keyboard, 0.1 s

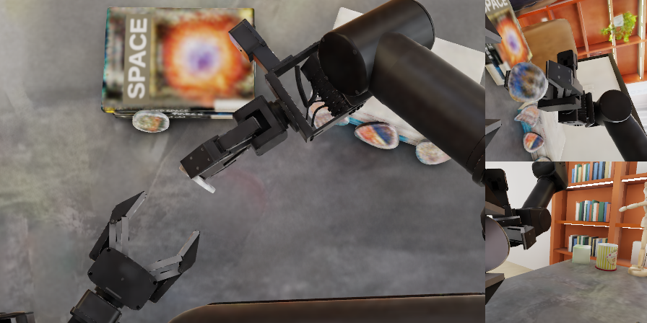R -59 755 162, -84 14 -53, 8 99 12, 61. L -94 768 104, 55 12 83, 81 17 -57, 76. Camera 911, 0 98 22, 100 0 0

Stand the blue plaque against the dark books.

R> a4 f2 s6 x11 L> d2 f1 w3 x1
